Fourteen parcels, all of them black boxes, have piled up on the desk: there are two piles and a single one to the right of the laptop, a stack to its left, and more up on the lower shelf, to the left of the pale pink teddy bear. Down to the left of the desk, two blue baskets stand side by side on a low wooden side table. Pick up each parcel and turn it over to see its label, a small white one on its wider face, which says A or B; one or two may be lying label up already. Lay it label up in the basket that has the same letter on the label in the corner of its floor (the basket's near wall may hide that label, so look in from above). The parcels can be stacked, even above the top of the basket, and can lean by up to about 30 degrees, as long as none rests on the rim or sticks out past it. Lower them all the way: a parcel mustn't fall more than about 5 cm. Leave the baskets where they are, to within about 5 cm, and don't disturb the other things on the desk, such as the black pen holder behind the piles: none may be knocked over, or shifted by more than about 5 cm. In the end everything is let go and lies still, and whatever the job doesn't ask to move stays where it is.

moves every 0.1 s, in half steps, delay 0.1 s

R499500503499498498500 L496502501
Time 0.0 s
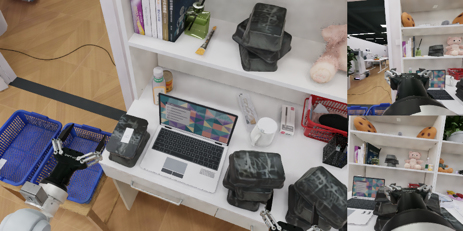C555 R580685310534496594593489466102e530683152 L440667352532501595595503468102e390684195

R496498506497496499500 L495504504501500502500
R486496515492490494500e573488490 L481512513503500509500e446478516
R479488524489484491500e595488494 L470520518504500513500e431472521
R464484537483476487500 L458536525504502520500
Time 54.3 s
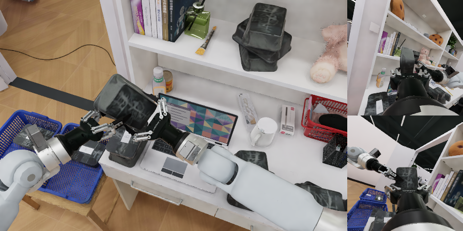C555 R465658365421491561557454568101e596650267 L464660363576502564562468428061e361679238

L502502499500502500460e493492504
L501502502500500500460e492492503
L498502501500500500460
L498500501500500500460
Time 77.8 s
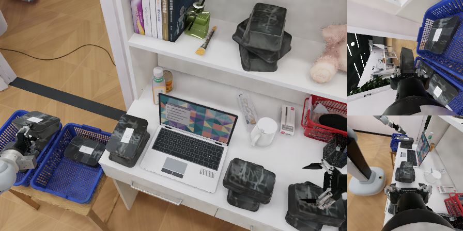C555 R597711325446579528532489594101e619622222 L353745399496544590500590456046e350663254

R567526473489500491500 L437536506500490519490
R569526473489500491500 L437536506502490518490
R570524475491500491500 L441538507501492516490
R571526472489500491500 L439540506499492515490
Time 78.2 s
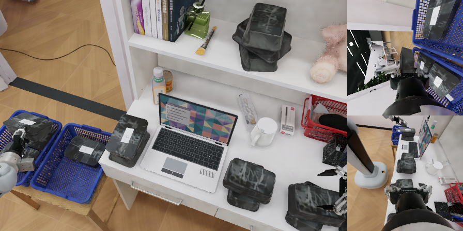C555 R610715320451584522530493595101e619622225 L342752401485542590490589456046e353669257

R568520475489500493500 L448542507499494511490
R563514479492500494500 L460542505500496506490
R547510484494500496500 L471536501
R539508485496502495500 L476528504
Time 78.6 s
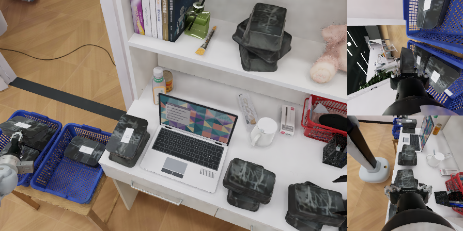C555 R622718316454587517529497596101e618623229 L333760402480541589485588456046e358674262

R534508487496500495500 L481524506
R529506486 L484524503
R523506488495500497500 L487520500
R521506489 L490514501
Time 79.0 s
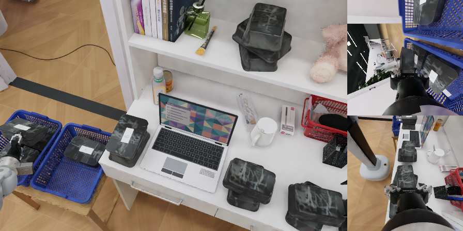C555 R628719314456589515530498596101e618623231 L330766403479541589485588455046e362678265

R515504493 L494508502
R512504492 L495508504
R512504492497500499500 L495510504
R516504491e497488511 L494512502
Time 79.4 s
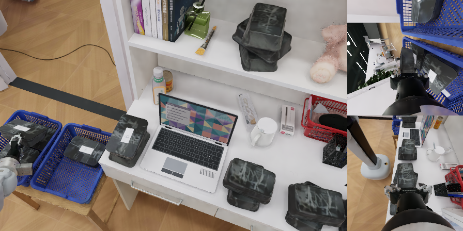C555 R631719314457589514530499595101e617623232 L328768403479541589485588455046e364679267

R514504491497500497500e496486514 L494512502
R515502493 L496506501
R506500498
hold
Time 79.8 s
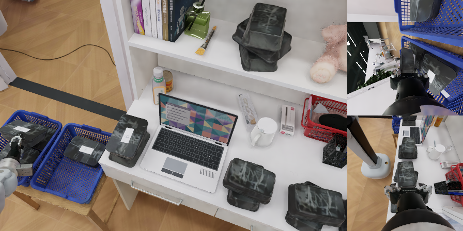C555 R633720313458590513530500595101e617622234 L328770403479541589485588455046e365680268

R503500497
R503500497
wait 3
R498502501 L501502504
R494504500 L502502506
R468516506500494500500 L506512519
R443526513501490502500 L512524530
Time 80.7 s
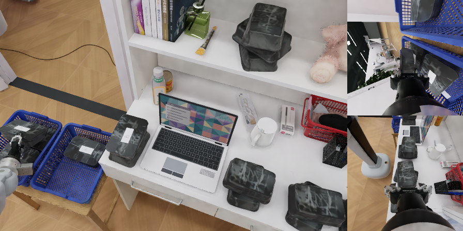C555 R632721313459590513529500596101e617622234 L328770405479541589485588456046e367681270

R451522510499494503500 L510520522501498502490
R454522507498494501500 L498518513
R452526508500492500500 L496516514
R456526506501492502500 L502510512500500500526
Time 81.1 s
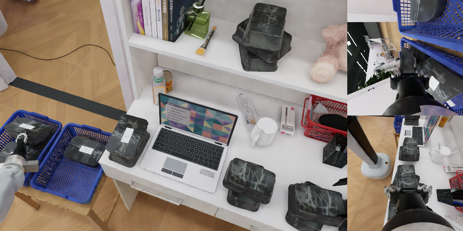C555 R622725316458590511525499597101e617622235 L330774410479540589484589456046e373683277

R469526502 L497508503500500500526
R483528499e496498514 L492500490498500501523
R489532497e495500516 L494496481498500501507
R493526498 L486478465
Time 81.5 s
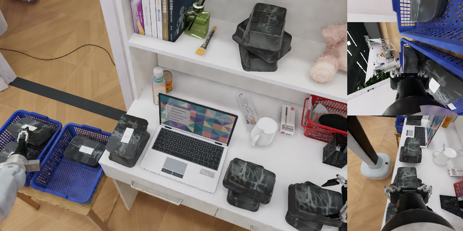C555 R618730316457590511523499597101e616622236 L330774410479540589485589456071e374683278

R496524499 L481466449
R495522497 L487466454
R496514499498500501460 L504458461501504496500
R496506499498500501460 L510448461501506489500
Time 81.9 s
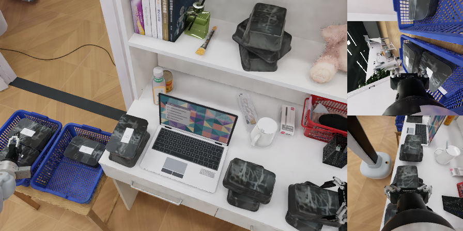C555 R618734316457590510523500597100e616623238 L326769400479541589485589456071e363678265

R496494499500500500460 L523440473499508485511
R495484497501500502460 L545438489500510481511
R487456500504500505460 L560446503499512479507
R481434506507500508490 L561456507497512480500
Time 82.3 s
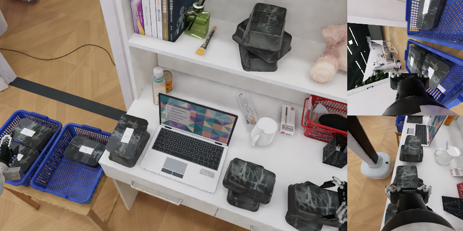C555 R617732316457590510523500597099e616622237 L331757395488543590494590456081e353669256

R463430516512500511490 L556464509498510482500
R452440520515502514490 L547470508499508485500
R451448516515502514490 L539476504498508488500
R450452515512500511490 L537478504498508488500
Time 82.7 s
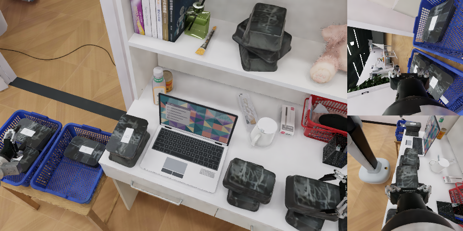C555 R610718319450585518524493597099e618619230 L342750396500545589503589455081e349663254

R441452520510500511490 L535476505500506487500
R436452523510498511490 L537476504498506488500
R458470514506498506490 L524486503497504492500
R458470514506500506490 L525482504499504492500
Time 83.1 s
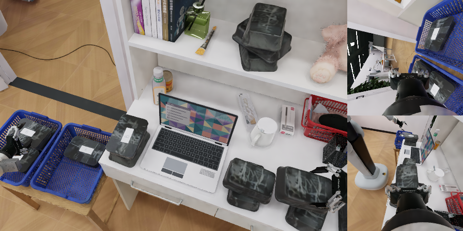C555 R600711322445581522524490597099e618618226 L348746397506545589509589455081e348660254

R447462518507500508490 L532482502499506490500
R436456522509498508490 L535476505498508488500
R454468515506498506490 L525484504499504492500
R454468513506498506490 L522484503499504492500
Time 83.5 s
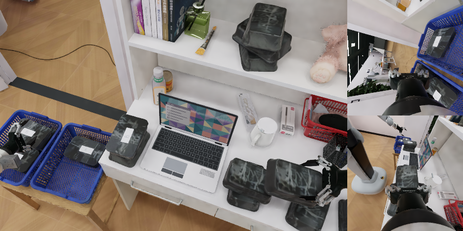C555 R591705325442577525525487596099e619617224 L354742398513544589514588454081e347659254

R447462518506500506490 L532482502499506490500
R436454522509498509490 L535478505499506490500
R454468513506498506490 L527484504497504492500
R458470512506500506490 L524484503497504492500
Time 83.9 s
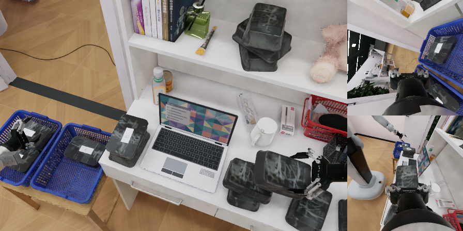C555 R581698329438573528525484596099e619616223 L359738399519544588519586453081e347658254

R447460518507500508490e501510491 L530480503499506490500
R437456519507498508490e501512496 L537476504500508487500
R453472511506498506490 L524486503499506492500
R455472511506500506490 L522486503497504492500
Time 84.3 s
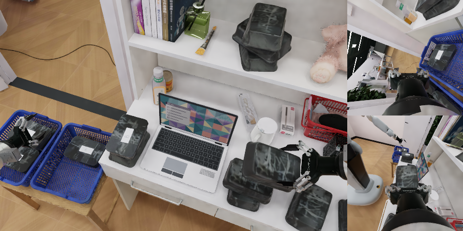C555 R570690333435569532525480595099e619617222 L366734400526542587524584452081e347657254

R446466516507500508490 L531478504499504490500
R436458517507498508490 L538472506500506487500
R454468513504498505490 L527484504499506492500
R452466514506498506490 L525484504499506492500
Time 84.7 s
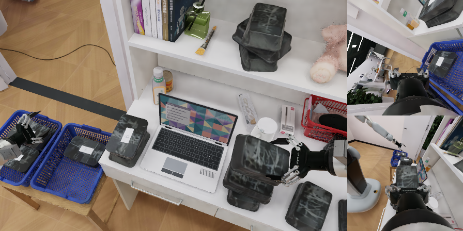C555 R562685335432565534527479594099e619617223 L371730401531541586528582450081e346656254

R445462518507498508490 L531480504499506490500
R434456518507498508490 L534476506499506490500
R451468512506498504490 L525482504499504492500
R453468510506498504490e500510506 L525482504499504492500
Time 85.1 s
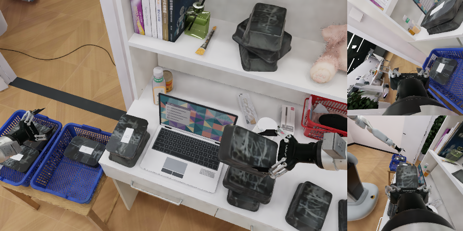C555 R552679339429561537528476593099e618617225 L376727401537539584532580449081e347657255

R444460516507498508490e499512511 L531480504499506490500
R434458518509496509490 L537474504498506488500
R453474511504498505490 L526484502499504492500
R453472510504498505490 L527484504499506492500
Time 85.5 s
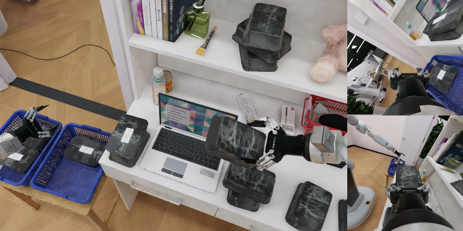C555 R542672342427556539528473592099e618618227 L382723402543536583537577447081e347657256

R444462516507500508490 L531480504499506490500
R434456516507498508490 L533480504498506488500
R453470510506498504490 L525488500497504492500
R453468511506498506490 L523488499499504492500
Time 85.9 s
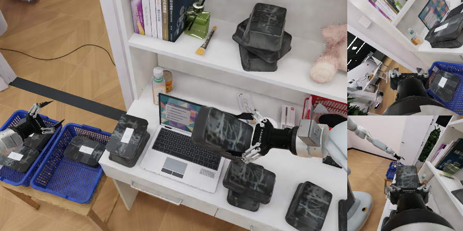C555 R532665345424551541529471591099e618617231 L388718404548533581540574446081e347658257

R444462516507498508490 L528484497498506488500
R434458516507496508490e495512529 L529480499498506488500
R454472507504498505490e496514518 L518490498499504492500
R453476510506500506490 L520488496501504489500
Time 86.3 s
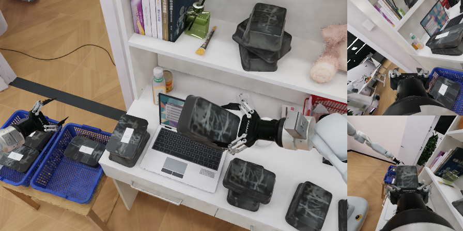C555 R522658349422546542530468590099e617618235 L393714404553530579544570444081e348658258

R442472515509500509490 L525484494500506487500
R436472511508498510490 L525482494498506488500
R434484511508500512490 L528476495499506485500
R427494514511502513490 L534470493500506481500e511522496
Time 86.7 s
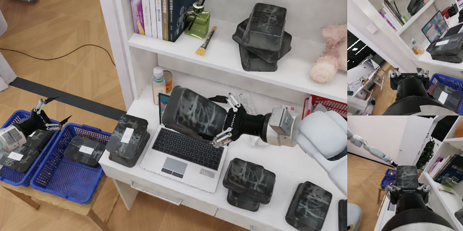C555 R512653353420539546533464587099e616620240 L398710403559524577548566442081e349660258

R448502503507498508490e494528521 L521480495500504487500e509520495
R448504503508498510490e492536520 L523478494502506487500
R440504516513504515490 L532466494503508482500
R423512509514502516490 L534468493500508481500
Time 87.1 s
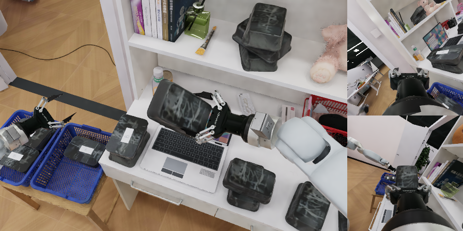C555 R502653356419529551538460584099e614625245 L403704402564516575553560441081e350663258

R423512509512502517490 L535468492500508481500
R423514511512502517490 L537468492501508478500e518532498
R423514509511502515490 L537470490499508479500e522536497
R425514510511504515490 L534466493499506479500
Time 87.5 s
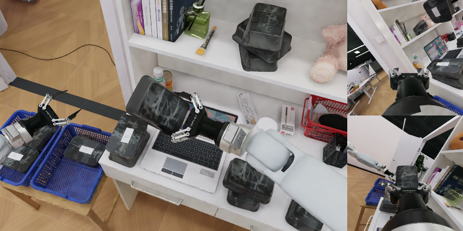C555 R487655360418514556545456578099e610633253 L411697400570506571558552438081e353668259

R432510510511502515490e466564537 L530464496502506480500
R442512509511502513490e468562530 L531472492501508485500
R457504510508504512490 L525482492501506489500
R464502506505502509490 L520486496501504489500e520528497
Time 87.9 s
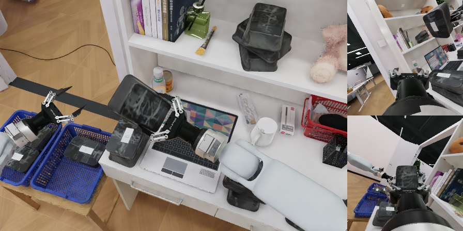C555 R474657363419502559551454572099e604643260 L416689399573496568562545436081e356672259

R470502506505500509490 L519490494499504492500e525532498
R475504506504500507490 L512490498500502494500
R480506504504502505490 L510486499500502494500
R482502504 L511490496500504494500
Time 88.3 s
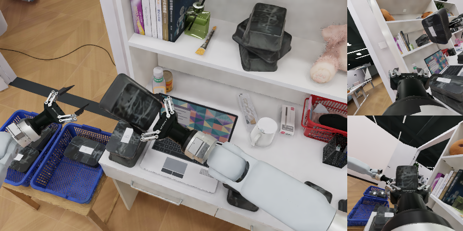C555 R469658364420496559554454570099e600647264 L419687399574491567564541435081e359676259

R485502501501500504490 L509496497
R488500502 L508498497e516518497
R486502503504500505490 L509498497499502496500e518522496
R486500503504500505490e487522504 L509492497500502494500
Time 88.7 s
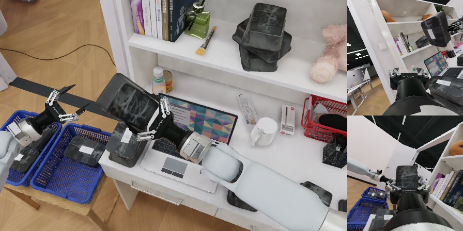C555 R466658365420493560556453569099e598649266 L421686398575489565563540434081e361678259

R489504499 L504494499
R496498501
R498496501
Le508510497
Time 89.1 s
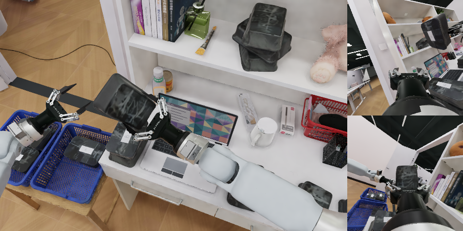C555 R465659365420492560556454569099e596651266 L422685398575488565564539434081e362680259

Le508510497
hold
hold
hold
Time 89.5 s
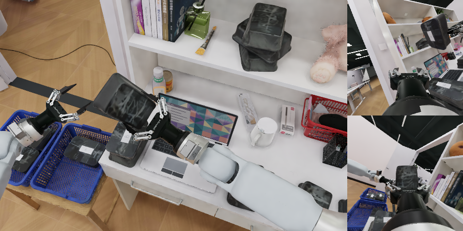C555 R465658365420491560556454569099e596651266 L422685398575488565564539433081e363680258

hold
L503498497
L506496492497500499500
L521486470487500494500
L535476453481502487500
L540470451484504491500
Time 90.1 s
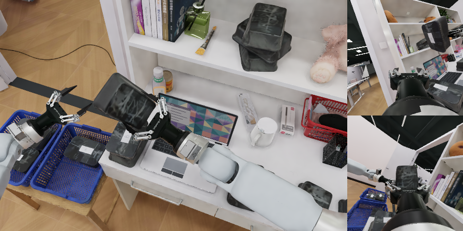C555 R465658365420491560556454568099e596652266 L424683394574490566565532431081e362680254

L537468454484502491500
L541466446482502489500e494496451
L544466443481504487500
L544464443483504487500
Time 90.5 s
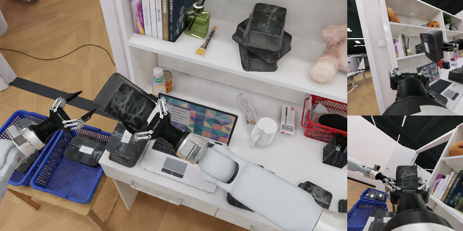C555 R464658365420491560556454568099e596652266 L431678385574493566567516427081e359678245

L542466444481502487500
L542466444481502487500
L544464443482502489500
L542464444481502487500
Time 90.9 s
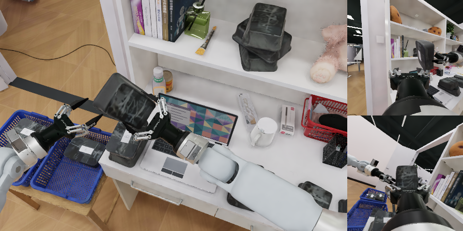C555 R464658365420491560556454569099e596652266 L439672374575496567567498425081e359677236

L544464441481504487500
L542468444482502489500
L542466444482502489500
L542466444481502487500
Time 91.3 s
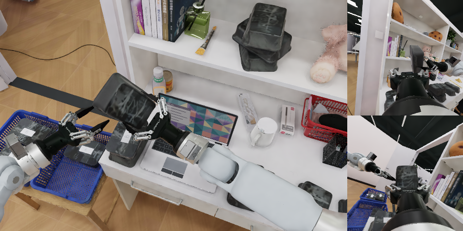C555 R464658365420491560556454569099e596652266 L447666363575500566565481426081e360676229

L554472471486502490500
L566478497489502493500
L545486502494502496500
L536492513
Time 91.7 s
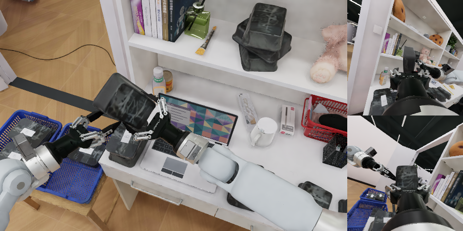C555 R464658365420491560556454569099e596652266 L458661358575501566563469429081e361678229

L537502530
L529502524e489498544
L515504512e487490525
L504504505500500500460
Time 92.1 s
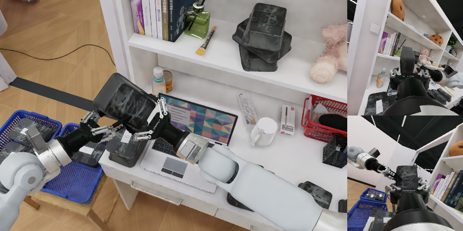C555 R464658365420491560556454569099e596652266 L464660362576501565562469428081e361679237

L501502502500500500460
L501500502500500500460
L502500499500500500460
L503500497500502500460
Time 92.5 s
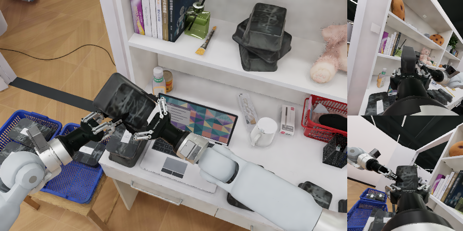C555 R465658365420491560556454568099e596652266 L464661363575501566563469429049e360679238

L503500497500502500460
L503500497500500500460
R502500499500500500514 L502500499
R503500497500500500505
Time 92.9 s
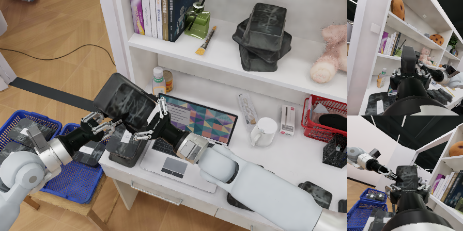C555 R465658365420491560556454568099e596652266 L464661363575501566563469429049e360679238

R511496488 L492506509
R521492480 L480508522
R537496471497502497500 L461516541509498503490
R547500463492502496500 L449520551519496506490
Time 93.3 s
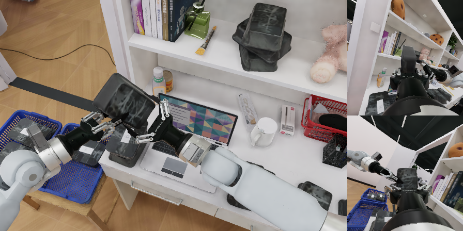C555 R467657362420491560556454569102e599651263 L462662365576500564562470427049e360679239

R544500466492500496500 L449528551517494507490
R542510475490500495500 L451528544522496509490
R545522483485502492500e528490457 L451526542532496513490
R549528484484502491500e525490456 L446532546534494512490
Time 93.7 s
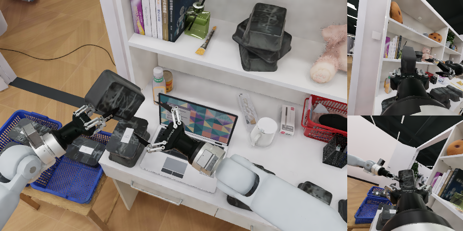C555 R475659356420498560555458572102e605647255 L454666373576493565564487424049e360678241

R547528482485502492500 L447532543534494512490
R549532484482502491500 L446532546535492511490
R547530484482502491500 L446532546535492511490
R550528485484502491500 L445534544533494510490
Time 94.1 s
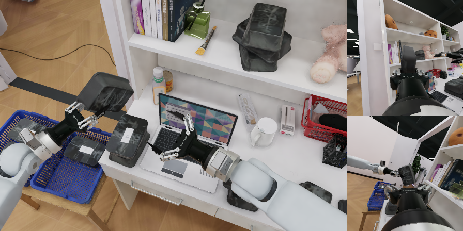C555 R485666351421512560553465577102e611644246 L443671382575481563566517427049e363682246

R547530482482502491500 L445532544533494510490
R549530484482502491500 L445534544534492512490
R547530484484502491500 L444534542532492513490
R550532485484502491500e511494465 L448540532523492518490e536530526
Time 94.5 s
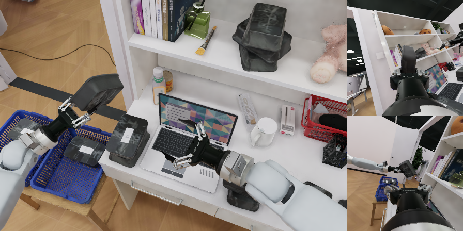C555 R493671348422523558551471581102e614640240 L435676388575472560565539435049e367685252

R549530484484502491500e509496465 L450546521516490522490e532526508
R551528489485502492500 L454544503506488525490
R552528491487502494500 L460548492496486531490
R556528498491502491500 L465548482492488534490
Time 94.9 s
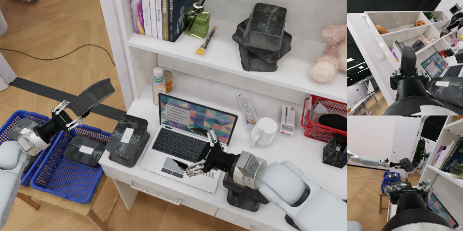C555 R502677344423534555549477584102e616639234 L427687390576482562560555443049e370688252

R558530497491502491500 L468544479492488534490e488492451
R559528499492502490500 L467546477492488534490e492494452
R559530499492502490500 L469544477494488534490
R557530500493502492500 L468544479492488534490
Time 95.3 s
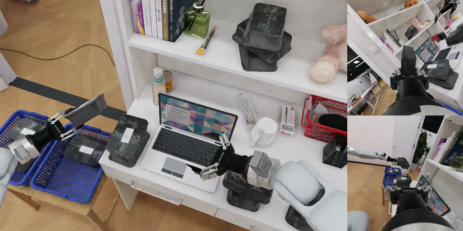C555 R511683342425542552548479585102e617636230 L420699386572507569549566443049e366685242

R559530499491502491500 L470544479492488534490
R561530499491502491500 L470544479495488535490
R559528501492502490500e503502482 L472544478492488534490
R559530499492504490500e501504483 L472544478492488534490
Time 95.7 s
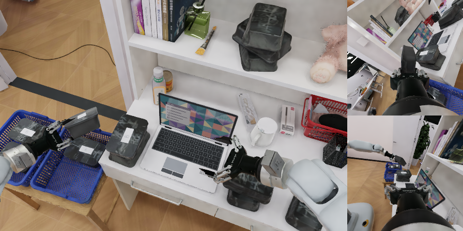C555 R521689341428549549546481587102e617635227 L413711381561530574535573442049e363681234

R557528500491504492500 L472542478494490534490
R558530497491502492500 L472544478492490534490
R561530499492502490500 L470546480493488536490
R560528497492502490500 L474544479493490536490
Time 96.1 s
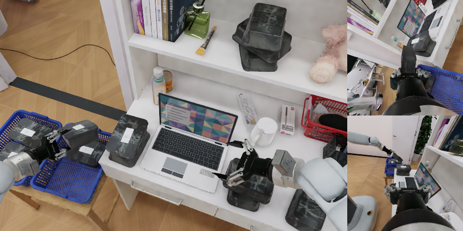C555 R531695340431556546545484588102e618635225 L406722376543549576520577439049e361677229

R558528497491502492500 L475548477492490534490
R561530499491502492500 L473548477492490534490
R561530499492502490500 L475550477492490534490
R558526497492502490500 L474550479491490535490
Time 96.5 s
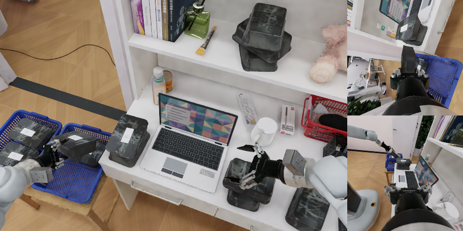C555 R542701339435563542544486589102e618634224 L399733371522562575505576435049e359675228

R558526497491502491500 L475552477491490535490
R560528497491502491500e499508496 L474548479492490534490
R558528497493502492500e499510496 L476550479492490534490
R554528497493502492500 L475552483492490534490
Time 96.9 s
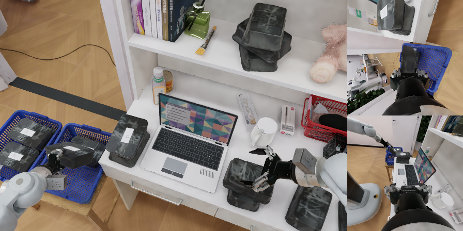C555 R552706338439569538543489590102e618634224 L393745366498570571491571430049e357674232

R555530494491502492500 L475556483491490530490
R554526492489502493500 L480562490493492523490e540550508
R558526491489502491500 L484568497496494518490e557566494
R554522492491502491500 L490574495496494512490
